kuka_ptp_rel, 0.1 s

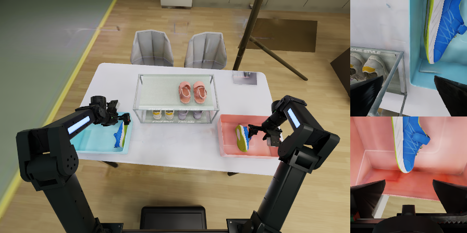R joints -26 148 124 -79 -3 156, 379 -446 141, -26 18 -95, -11 -98 -16, 82. L joints 10 129 88 -28 17 8, 482 280 159, 30 -24 -92, 6 97 -23, 77. Camera 151 -1 859, 45 -1 -89, -2 -100 0

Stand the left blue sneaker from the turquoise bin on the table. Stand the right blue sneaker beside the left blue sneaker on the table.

R: GRIP(83.3)
L: PTP_REL {A1 2.21, A2 1.54, A3 1.20, A4 -0.83, A5 1.57, A6 1.52}
L: GRIP(77.7)
